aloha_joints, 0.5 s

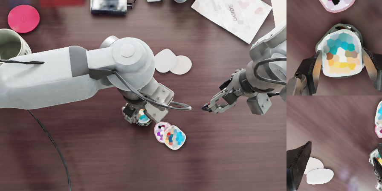R joints -90 -56 26 119 -75 26 24, 338 -257 112, -1 26 -97, -72 67 18, 77. L joints -1 -74 51 -101 17 41 88, 321 -85 20, -9 -12 -99, -77 63 -1, 47. Camera 156 -20 872, 24 -8 -97, -2 -100 8
[-0.017, -1.287, 0.892, -1.757, 0.288, 0.722, 1.528, 0.47, -1.563, -0.976, 0.455, 2.073, -1.305, 0.446, 0.427, 0.77]

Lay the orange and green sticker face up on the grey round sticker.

[-0.025, -1.292, 0.899, -1.749, 0.279, 0.725, 1.528, 0.84, -1.563, -0.980, 0.453, 2.073, -1.303, 0.442, 0.428, 0.71]
